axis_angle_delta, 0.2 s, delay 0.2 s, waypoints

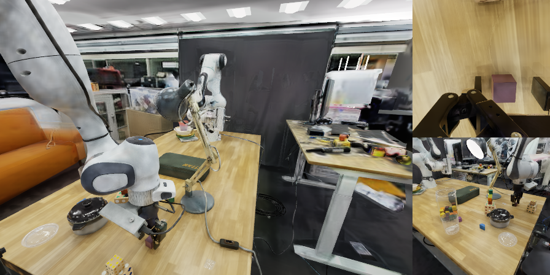R 464 -133 21, -3 1 -100, -3 100 1, 62. Camera 200 -494 515, 82 47 -32, 50 -86 2

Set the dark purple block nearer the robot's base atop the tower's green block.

position: 0.4 -0.3 -0.5; rotation: -0.36 -0.78 0.51 1.7; gripper: 6.2
